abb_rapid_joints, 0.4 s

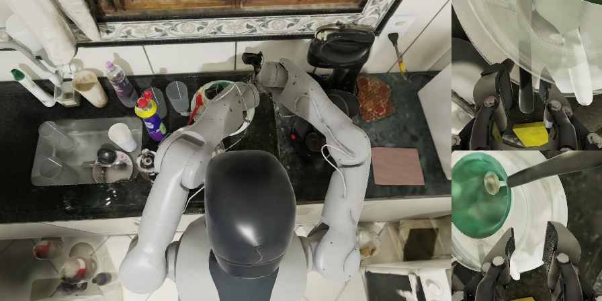R joints 29 -73 -30 -57 52 21 52, 613 -70 121, 32 36 -88, 14 -93 -33, 33. L joints 133 111 -114 -61 -104 53 -46, 495 30 86, 13 25 -96, 38 -91 -18, 26. Camera 1 28 1105, 35 -1 -94, -4 -100 -1
T_ROB_R: MoveAbsJ [28.8,-72.8,-29.8,-57.4,51.7,21.1,51.8], vmax, fine, tool0;
T_ROB_R: g_MoveTo 32.7;
T_ROB_L: MoveAbsJ [133.1,111.3,-113.8,-61.0,-104.2,53.1,-45.8], vmax, fine, tool0;
T_ROB_L: g_MoveTo 25.9;

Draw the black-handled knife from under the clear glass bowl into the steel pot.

T_ROB_R: MoveAbsJ [27.9,-73.4,-29.8,-56.5,51.7,20.7,51.4], vmax, fine, tool0;
T_ROB_R: g_MoveTo 32.2;
T_ROB_L: MoveAbsJ [133.5,111.7,-113.0,-61.2,-105.1,52.6,-45.0], vmax, fine, tool0;
T_ROB_L: g_MoveTo 24.8;
